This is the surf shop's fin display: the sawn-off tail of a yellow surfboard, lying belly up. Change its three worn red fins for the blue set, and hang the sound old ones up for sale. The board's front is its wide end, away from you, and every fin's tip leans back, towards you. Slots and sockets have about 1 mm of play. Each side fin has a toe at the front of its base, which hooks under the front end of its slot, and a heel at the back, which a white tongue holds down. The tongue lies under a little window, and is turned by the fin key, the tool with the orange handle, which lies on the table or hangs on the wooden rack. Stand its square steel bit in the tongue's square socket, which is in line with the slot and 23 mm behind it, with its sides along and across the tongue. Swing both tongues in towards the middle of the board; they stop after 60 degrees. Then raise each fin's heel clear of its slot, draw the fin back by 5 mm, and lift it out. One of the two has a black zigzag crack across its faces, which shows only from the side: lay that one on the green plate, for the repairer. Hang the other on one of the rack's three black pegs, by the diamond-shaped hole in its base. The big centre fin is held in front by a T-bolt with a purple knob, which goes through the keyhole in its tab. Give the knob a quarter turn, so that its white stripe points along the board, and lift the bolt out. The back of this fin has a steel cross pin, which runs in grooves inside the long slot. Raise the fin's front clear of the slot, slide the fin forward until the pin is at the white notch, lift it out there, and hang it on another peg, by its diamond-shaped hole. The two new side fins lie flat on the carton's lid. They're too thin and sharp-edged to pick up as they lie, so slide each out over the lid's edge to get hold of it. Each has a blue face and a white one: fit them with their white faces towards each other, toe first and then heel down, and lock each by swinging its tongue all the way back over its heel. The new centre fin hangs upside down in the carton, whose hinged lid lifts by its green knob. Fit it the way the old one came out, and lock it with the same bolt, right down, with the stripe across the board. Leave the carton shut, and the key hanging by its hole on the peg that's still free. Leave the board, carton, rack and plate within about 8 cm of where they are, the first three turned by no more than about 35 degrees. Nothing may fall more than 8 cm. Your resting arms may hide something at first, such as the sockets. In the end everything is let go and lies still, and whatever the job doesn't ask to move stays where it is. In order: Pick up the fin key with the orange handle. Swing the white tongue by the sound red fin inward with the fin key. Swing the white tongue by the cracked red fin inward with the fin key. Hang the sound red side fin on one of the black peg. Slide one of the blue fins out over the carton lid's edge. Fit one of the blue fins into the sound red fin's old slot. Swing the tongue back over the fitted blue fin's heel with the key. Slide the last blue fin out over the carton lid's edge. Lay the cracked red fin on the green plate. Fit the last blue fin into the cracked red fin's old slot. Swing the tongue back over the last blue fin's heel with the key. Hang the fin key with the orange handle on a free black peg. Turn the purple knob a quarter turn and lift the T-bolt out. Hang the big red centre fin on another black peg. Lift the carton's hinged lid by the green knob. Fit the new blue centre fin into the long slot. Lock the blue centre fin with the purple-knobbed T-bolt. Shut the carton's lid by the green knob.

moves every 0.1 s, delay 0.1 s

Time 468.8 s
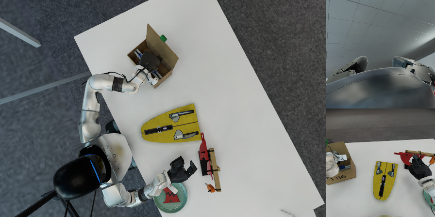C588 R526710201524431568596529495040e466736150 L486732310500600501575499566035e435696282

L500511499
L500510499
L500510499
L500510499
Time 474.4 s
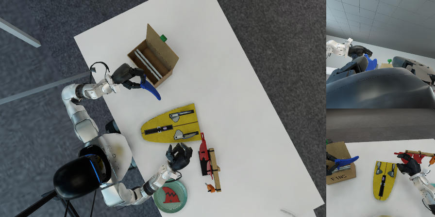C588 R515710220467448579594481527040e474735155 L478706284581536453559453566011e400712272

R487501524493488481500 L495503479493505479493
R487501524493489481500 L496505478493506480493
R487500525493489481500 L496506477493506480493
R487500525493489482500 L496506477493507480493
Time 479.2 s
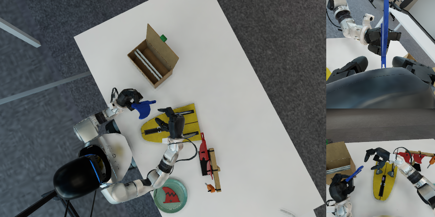C588 R496713252415529544522443579040e495721179 L473716262563444445519443580010e407739238

R501496501 L500498494499503499493
R501497500 L499498494499503499493
R500498500 L499498494499503499493
L500498493499503499493
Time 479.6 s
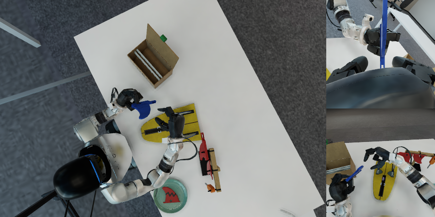C588 R496712253415529544521443579040e495721180 L473716262563445445519442580010e407739238

L500498493499503498493
L500498494499502498493
L500497494499503498493
L500497494499503499493
L500497494499503499493
L500497493499503498493
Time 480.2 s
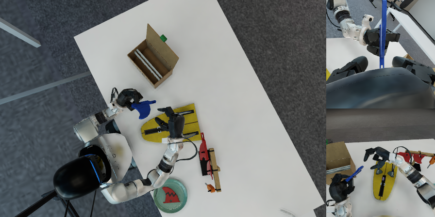C588 R496712253415529544521442579040e495721180 L473716262563445445519442579010e407739238

L500497493499503498493
L500497493499503498493
R494502504 L500497494498503499493
R487505508 L500497494498503499493
R482508511499499500500 L500497494498503499493
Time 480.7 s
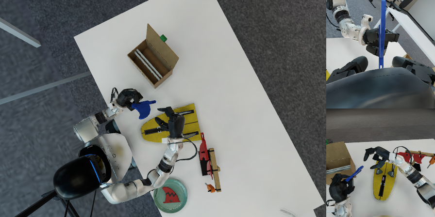C588 R495711253416529545522441578040e495721180 L473716262563445445519442579010e407739238

R479511512 L500497494499502498493
R481513511497499501500 L499498494499502498493
R484513509497500501500 L499498495
R487511507 L500498495
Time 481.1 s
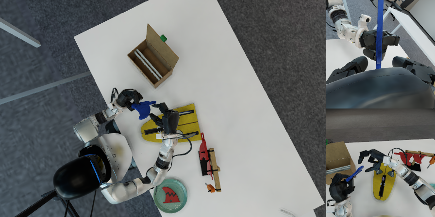C588 R489713257415530544520441579040e493722182 L473715262562444445519442580010e407739238

R491509504 L500499495
R492508503 L500499496
R492509503 L500499496
R490509504 L500499496
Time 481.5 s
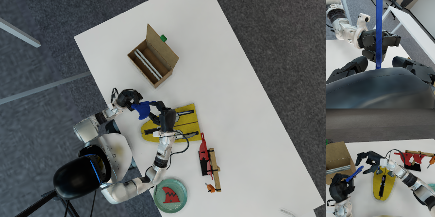C588 R487714259416531544520442579040e493723183 L473715262562444445519442580010e407739238

R490509504498499501500 L500499496
R491508504 L500499496
R493508503 L500499496
R495507502 L499499497
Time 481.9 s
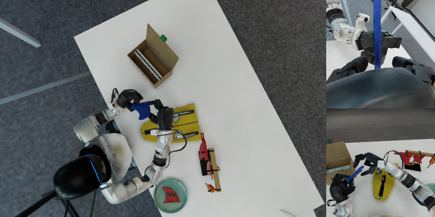C588 R484715261416531544520443579040e492723184 L473715261561444445519443580010e407739238

R496506501 L499499498
R497506500499499501462
R498505500499500501462
R498505500499500501474
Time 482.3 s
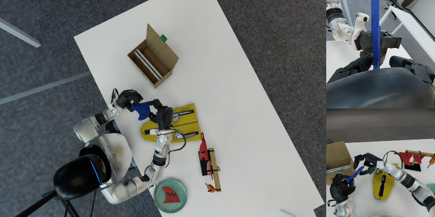C588 R483715261415532543519443580020e492723185 L472715261561443445519443580010e407739238

R500504500499501502492
R500503500
R500503500
R500503500
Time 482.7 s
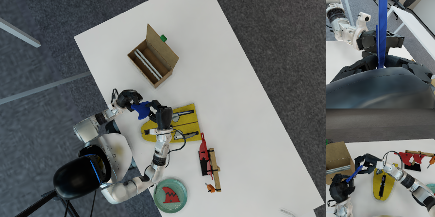C588 R483716261415532542519444580006e492724185 L472715261561443445518443580011e407739238

R500503500
R500503500
R500502500
hold
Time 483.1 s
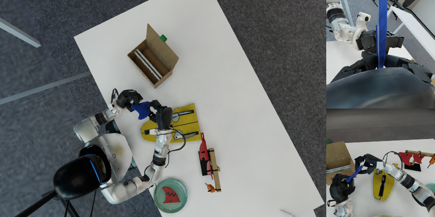C588 R483716261415531543519444580006e491724184 L472715261561443445519443580011e407739238

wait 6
L500499500500500500531
L500499500500500500531
L500499501500500500524
L500501504498499500516
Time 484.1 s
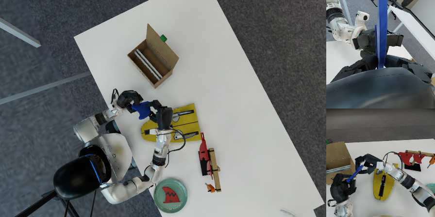C588 R483717261415531544521444580006e491724184 L472715260560444443521442579023e407739238

L500501504498498500511
L500501505498498500508
L500501505498498500507
L500501505498498500506
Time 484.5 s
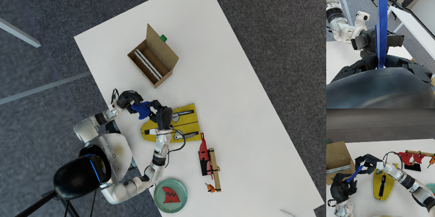C588 R483717261415531543521444580006e491724184 L472715260559444442521442579031e407739238

L500501505498498500505
L500501505498498500505
L495505510498498500505
L491509513498498500505
L489511516497497500505
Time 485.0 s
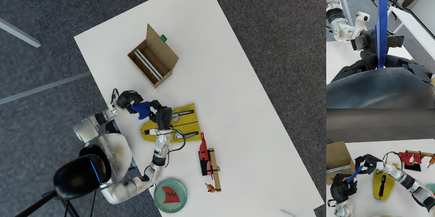C588 R483717261415531543520444580006e491724184 L472715260559444441522441578032e407738238

L492507514497497500500
L493506513498497500500
L493506512498497501500
L493507513498497501500
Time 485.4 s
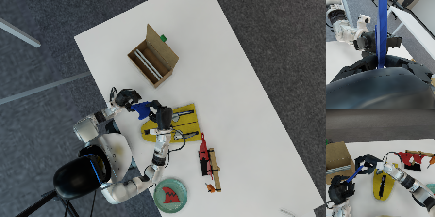C588 R483717261415531543520444580006e491724184 L470718262559444441522441578032e406738239

L493506513498497500500
L493506513497496500500
L493506512497496500500
L495504511498497500500
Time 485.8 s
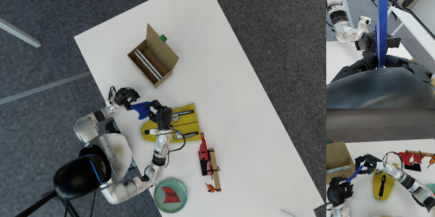C588 R483717261415531543520444580006e491724184 L468720264559444442522442578032e405738240

L496503510498497500500
L497502509498497500500
L498501508498497500500
L499501508498497500500
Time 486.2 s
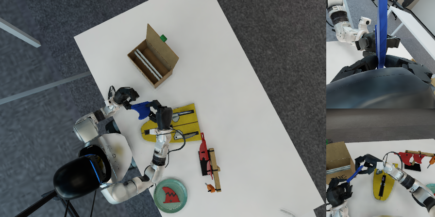C588 R483717261415531543520444580006e491724184 L467720265559444442522442578032e405738241

L499500507498497500500
L499500507498497500500
L499500507498497500500
L498500507498497500500
L498501507498497500500
L499501506498497500500
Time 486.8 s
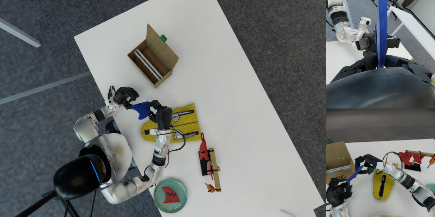C588 R483717261415531543520444580006e491724184 L467720265559444442522442579032e405738241

L499501506499497501500
L499501505
L499500505
L499501504
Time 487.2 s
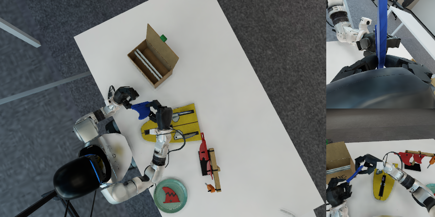C588 R483717261415531543520444580006e491724184 L467720265559443443521442579032e405737241

L499501504
L499501504
L499501504
L499501504
L499501504
L499502504
L500501503
